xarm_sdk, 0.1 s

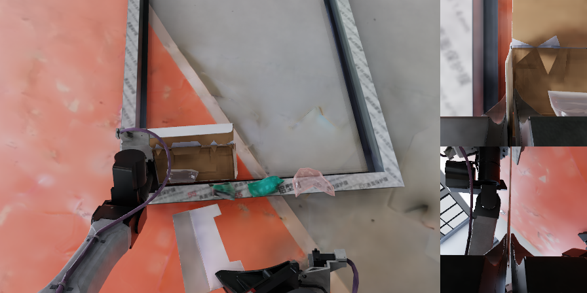R 218 7 273, 59 50 -63, -67 -15 -73, 2. L 469 199 45, 75 4 -66, 7 -100 2, 2. Camera 222 16 810, 38 0 -93, 0 -100 0
right.set_servo_cartesian([218.2, 6.9, 272.6, -131.0, 14.4, -61.4])
right.set_gripper_position(20)
left.set_servo_cartesian([468.8, 199.0, 45.0, 178.2, -49.0, 5.6])
left.set_gripper_position(19)

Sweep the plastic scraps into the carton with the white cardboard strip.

right.set_servo_cartesian([208.3, 6.4, 256.6, -133.0, 13.9, -60.9])
right.set_gripper_position(0)
left.set_servo_cartesian([468.8, 198.9, 45.0, 178.1, -49.0, 5.6])
left.set_gripper_position(5)
